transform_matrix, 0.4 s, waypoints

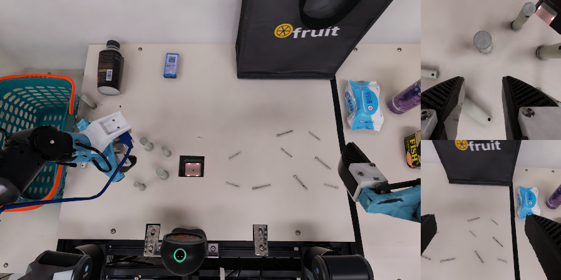R 199 -282 332, 77 2 -64, 4 -100 2, 96. L 262 201 71, 20 -27 -94, -80 -59 0, 39. Camera 107 -24 691, 29 1 -96, 1 -100 -1
right matrix: 0.636 0.040 0.771 0.199 0.043 -0.999 0.016 -0.282 0.771 0.023 -0.637 0.332; gripper: 0.096
left matrix: 0.559 -0.805 0.200 0.262 -0.758 -0.594 -0.271 0.201 0.337 0.000 -0.941 0.071; gripper: 0.039

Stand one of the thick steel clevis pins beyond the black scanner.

left matrix: 0.569 -0.795 0.208 0.294 -0.745 -0.606 -0.278 0.160 0.348 0.004 -0.938 0.050
